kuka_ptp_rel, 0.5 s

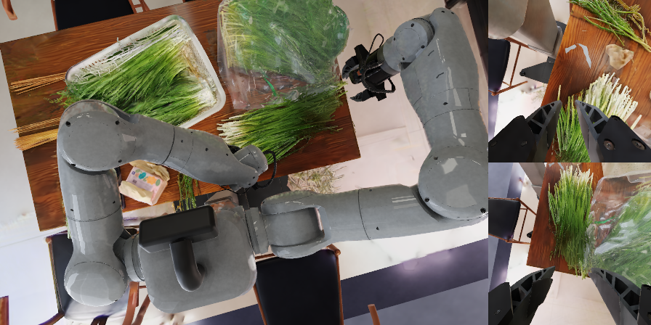R joints -90 31 66 -90 42 -28 74, 292 -477 232, -6 25 -97, 98 18 -1, 59. L joints 153 106 -156 -113 12 -32 -47, 136 -127 110, 0 0 -100, 94 35 0, 22. Camera 131 -125 1019, 2 -1 -100, -23 -97 0

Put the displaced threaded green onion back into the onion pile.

R: PTP_REL {A1 -2.44, A2 3.19, A3 -1.12, A4 -0.18, A5 2.23, A6 -2.07, A7 -2.67}
R: GRIP(59.6)
L: PTP_REL {A1 11.57, A2 7.98, A3 6.76, A4 7.28, A5 11.92, A6 -0.88, A7 1.95}
L: GRIP(21.0)
